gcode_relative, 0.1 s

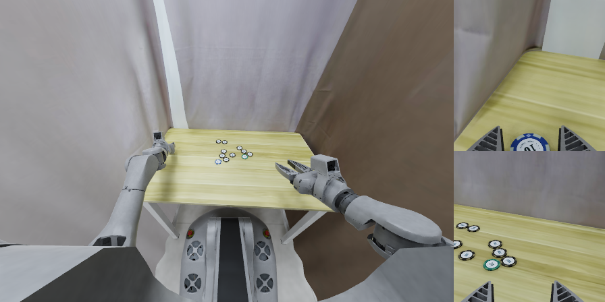R 257 -220 163, 88 22 -42, 26 -97 3, 51. L 525 387 38, 83 26 -49, 29 -96 0, 51. Base. Camera -109 25 571, 74 -1 -68, 0 -100 1

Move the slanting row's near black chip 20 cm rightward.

T1 G91 G1 X8.3 Y6.3 Z-3.8 A-0.1 B0.6 C2.5 S52.4
T2 G91 G1 X-3.9 Y-0.4 Z5.2 A0.1 B0.0 C0.1 S52.0
